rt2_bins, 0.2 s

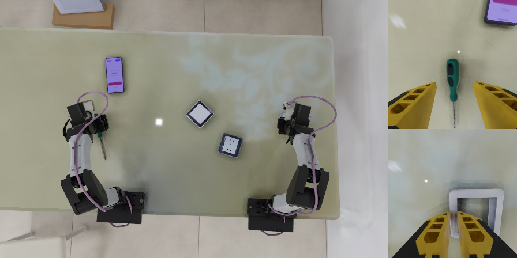R 353 -358 23, 31 1 -95, 4 -100 1, 12. L 307 431 57, 29 9 -95, 29 -96 0, 63. Camera 133 14 1422, 12 1 -99, 5 -100 0

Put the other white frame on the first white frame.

0 128 128 127 128 128 128 255 128 128 128 128 128 128 86
